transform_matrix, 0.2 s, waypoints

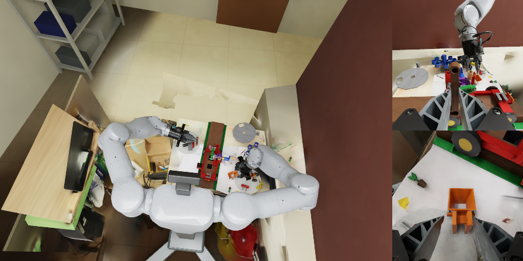R 290 -269 46, -13 34 -93, 93 37 0, 36. L 414 -3 184, -11 -96 -26, -99 12 0, 9. Camera -155 -47 1355, 48 3 -88, 10 -99 2
right matrix: -0.343 0.930 -0.130 0.290 0.866 0.367 0.340 -0.269 0.364 0.004 -0.931 0.046; gripper: 0.036
left matrix: -0.027 -0.993 -0.113 0.414 -0.264 0.116 -0.958 -0.003 0.964 0.004 -0.265 0.184; gripper: 0.009

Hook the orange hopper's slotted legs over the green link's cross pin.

right matrix: -0.356 0.933 -0.057 0.288 0.915 0.361 0.180 -0.252 0.188 0.012 -0.982 0.084; gripper: 0.053
left matrix: -0.040 -0.993 -0.110 0.414 -0.268 0.117 -0.956 -0.004 0.963 -0.009 -0.271 0.185; gripper: 0.000
